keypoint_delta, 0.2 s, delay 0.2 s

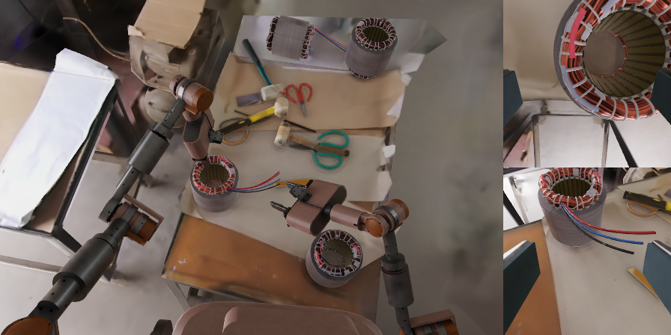R 108 1081 463, -63 60 49, 61 -1 79, 64. L -97 1124 617, 18 98 -7, -12 -5 -99, 78. Camera 1329, 2 89 45, 100 -2 0

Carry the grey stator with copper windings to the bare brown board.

R454500528500506471477509476 L500500500
